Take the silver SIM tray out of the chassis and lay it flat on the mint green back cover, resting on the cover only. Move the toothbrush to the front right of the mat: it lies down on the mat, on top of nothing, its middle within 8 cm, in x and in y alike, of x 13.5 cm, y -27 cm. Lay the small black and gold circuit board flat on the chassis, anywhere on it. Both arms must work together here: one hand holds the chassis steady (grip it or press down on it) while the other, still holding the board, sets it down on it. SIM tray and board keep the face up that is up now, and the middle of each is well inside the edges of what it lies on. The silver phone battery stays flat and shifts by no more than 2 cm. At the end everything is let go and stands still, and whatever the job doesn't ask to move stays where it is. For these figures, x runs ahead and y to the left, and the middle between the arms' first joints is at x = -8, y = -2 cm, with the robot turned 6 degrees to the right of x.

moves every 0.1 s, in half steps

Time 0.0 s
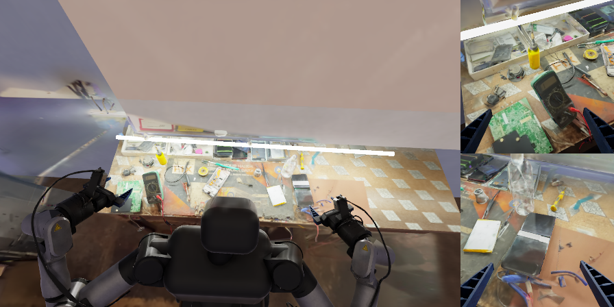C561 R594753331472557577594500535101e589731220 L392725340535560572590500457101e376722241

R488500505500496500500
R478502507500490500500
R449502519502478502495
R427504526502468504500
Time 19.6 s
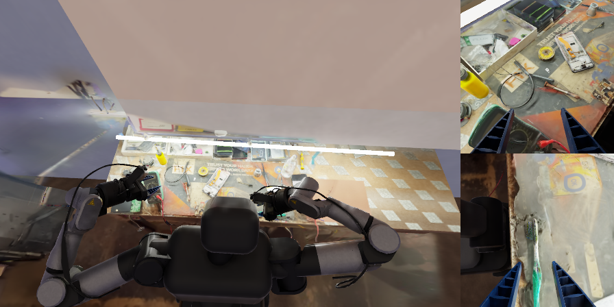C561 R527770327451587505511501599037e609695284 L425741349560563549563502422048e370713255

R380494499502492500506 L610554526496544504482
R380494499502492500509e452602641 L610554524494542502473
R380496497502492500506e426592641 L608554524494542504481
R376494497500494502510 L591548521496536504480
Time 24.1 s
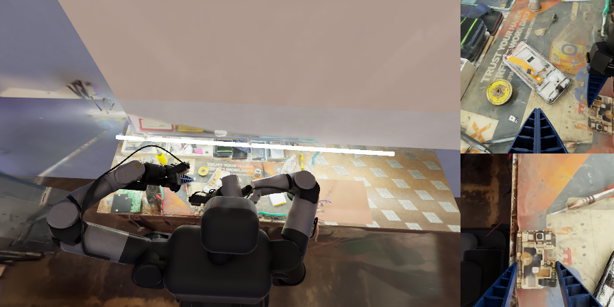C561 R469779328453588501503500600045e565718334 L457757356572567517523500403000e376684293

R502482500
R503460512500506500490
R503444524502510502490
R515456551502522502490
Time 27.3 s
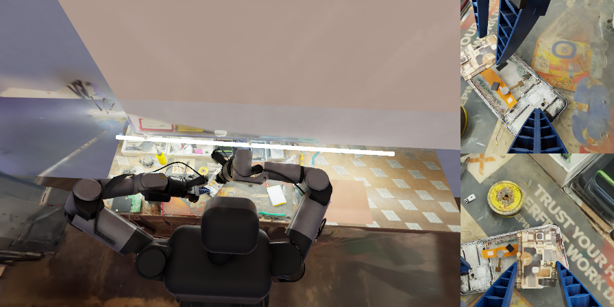C561 R489772369469590529568500573045e573706332 L474777352572567517522501402000e384686311

L500504498
L500504498
R500510500500500500504 L498504498
R500520500 L498504498
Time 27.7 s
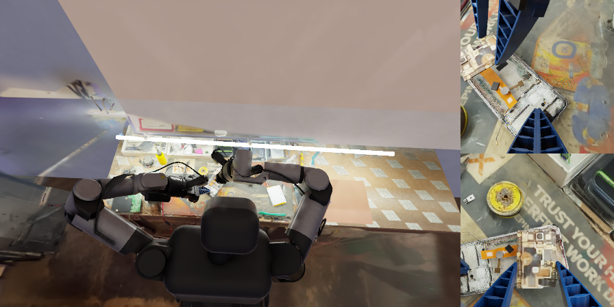C561 R489773369469590529568500573045e573706332 L474777352572567517522501403000e384686311

R500524498500500500490 L498504498
R500522496 L498506498
R500518498 L500504498
R500516498498500500504 L500504498
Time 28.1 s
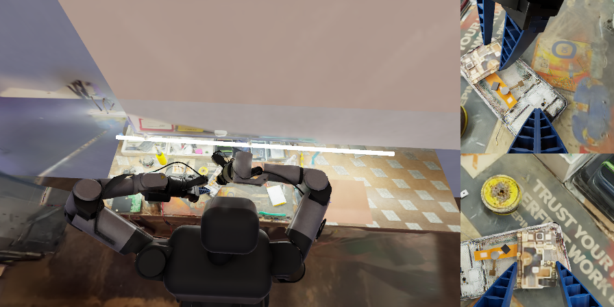C561 R489776369469590529568500573045e573708332 L474777352572567517522501403000e384686311

R498512498 L498504498
R500510500500500500490 L498504498
R500508500 L498504498
R500506498 L498504498
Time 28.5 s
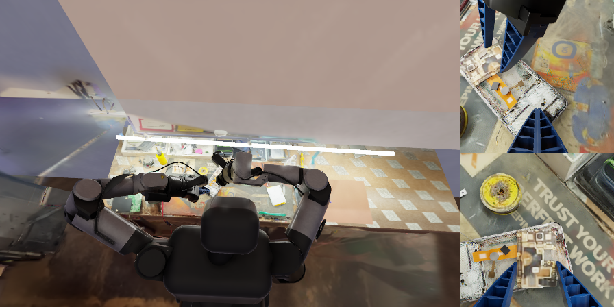C561 R489777369468590530568500573045e573709332 L474777352572567517522501403000e384686311

R500506498 L500504498
R500506498 L500504498
R500506498 L498504498
R500506498 L498504498
R500506498 L498504498
R500506498 L500504498
R500504498 L500504498
R500504498 L498504498
R500504498 L498504498
R500504498 L498504498
R500504498 L500504498
R500504498498500498514 L500504498
R500502498498500498513 L498504498
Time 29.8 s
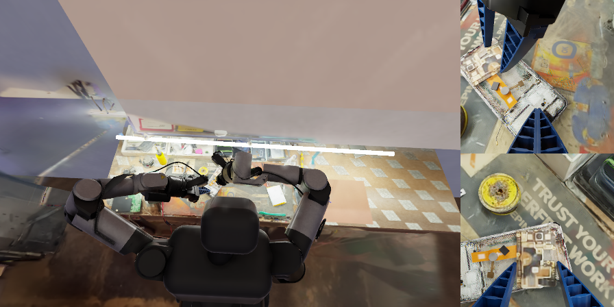C561 R490777370469590530569499573050e573709332 L474777352572567517522501403000e384686311

R500502498498498500510 L498504498
R496504492 L498504498
R498492494 L498492498498498500514
R500478496 L498480498498498500506
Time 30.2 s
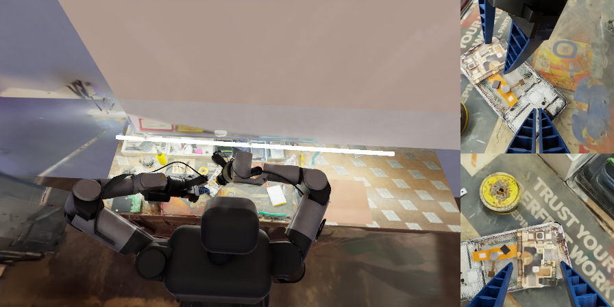C561 R489777369469591528568501573056e573708332 L474777352572567517524499403006e383685310

R500450498 L484454495500502500518
R500426506 L469438490502502500513
R498434508 L472448496502500500520
R501452510 L482464495502500500511
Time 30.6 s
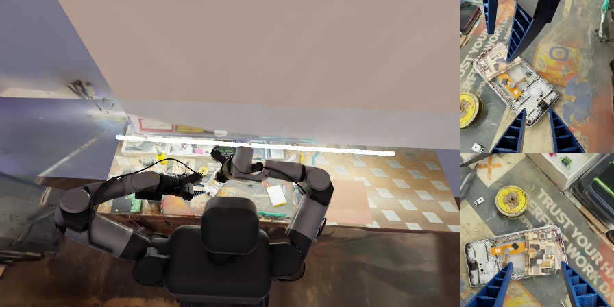C561 R489767368469591527568501574057e572703332 L469767350572567517523499403027e380681301

R500474506 L490482499502500500506
R500486508 L498492498
R502494506
R502494504
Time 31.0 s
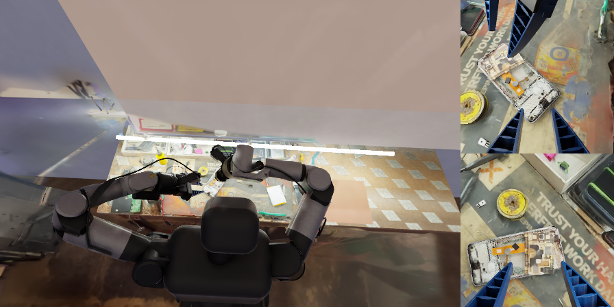C561 R489765369469591528568501574057e572702332 L468766350572567517524500403030e379681299

R502494504
R502494504
R500496502
hold
hold
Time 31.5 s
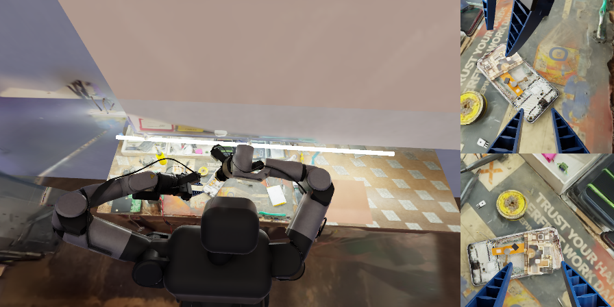C561 R489765369468591528568501574057e572702332 L468766350572567517523500403030e379681299

hold
hold
hold
hold
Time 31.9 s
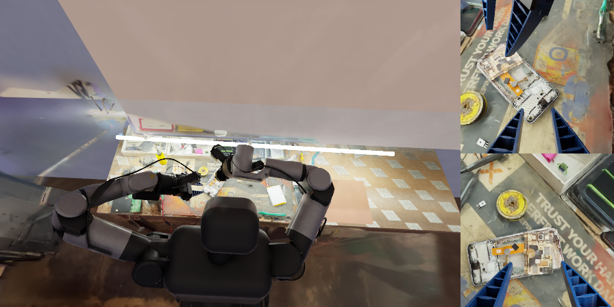C561 R489764369468591528568501574057e572702332 L468766350572567517523500403030e379681299

hold
hold
hold
hold
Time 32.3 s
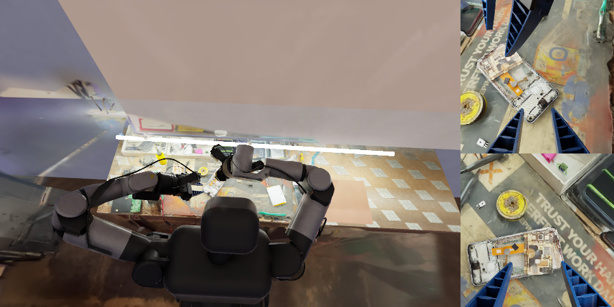C561 R489764369468591528568501574057e572702332 L468766350572567517523500403030e379681299

hold
hold
hold
hold
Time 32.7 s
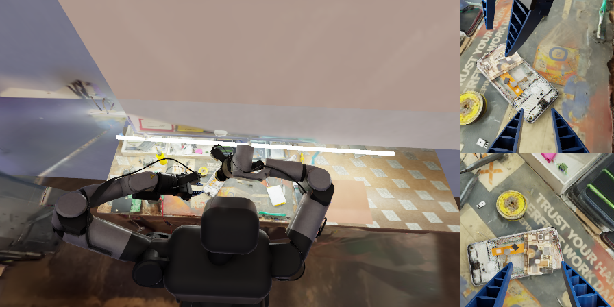C561 R489764369468591528568501574057e572702332 L468766350572567517523500403030e379681299

done
